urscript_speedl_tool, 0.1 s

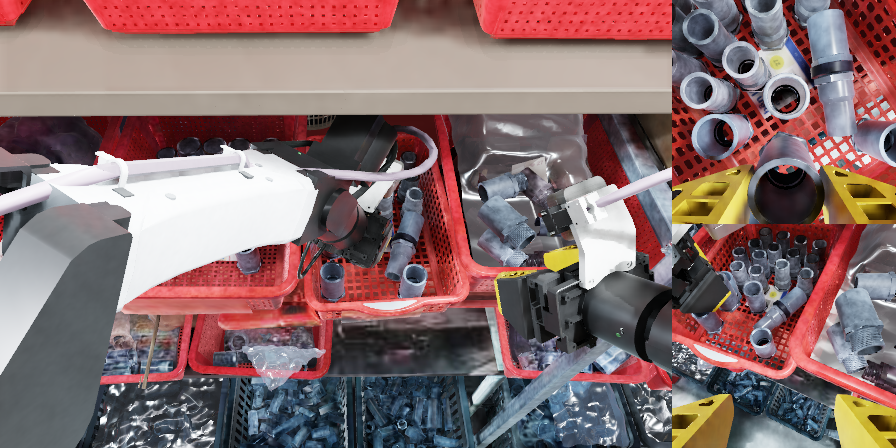R 193 403 232, -34 63 70, 91 2 42, 50. L 29 513 349, 24 88 41, 86 0 -51, 33. Camera 617, 0 81 58, 100 0 0

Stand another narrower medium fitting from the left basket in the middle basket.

speedl(in_tool([0.000, 0.000, 0.000, 0.00, 0.00, 0.00]), a=5) # right
rq_move(119) # right
speedl(in_tool([-0.022, 0.001, 0.040, 0.00, -0.08, 0.06]), a=5) # left
rq_move(255) # left
